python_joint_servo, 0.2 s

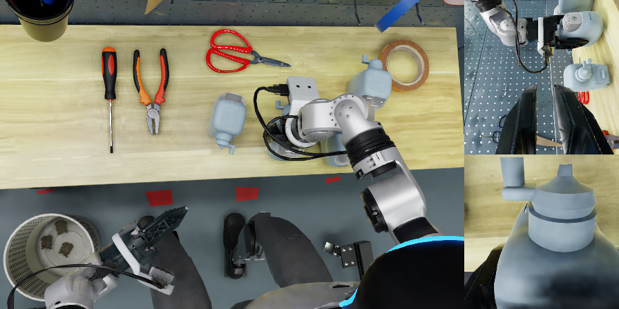R joints -62 -4 15 59 73 66 -47, 265 -50 43, -2 2 -100, -1 -100 -2, 60. L joints 13 51 -17 15 91 -33 70, 131 147 143, 59 -80 0, 0 0 -100, 14. Camera 148 202 876, 10 -18 -98, 0 -98 18
right.servo_j([-1.089, -0.071, 0.268, 1.030, 1.271, 1.146, -0.822])
right.gripper.move(0.060)
left.servo_j([0.222, 0.898, -0.290, 0.270, 1.587, -0.571, 1.221])
left.gripper.move(0.014)

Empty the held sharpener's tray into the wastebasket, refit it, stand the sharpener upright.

right.servo_j([-1.116, -0.060, 0.302, 1.119, 1.224, 1.096, -0.745])
right.gripper.move(0.020)
left.gripper.move(0.015)
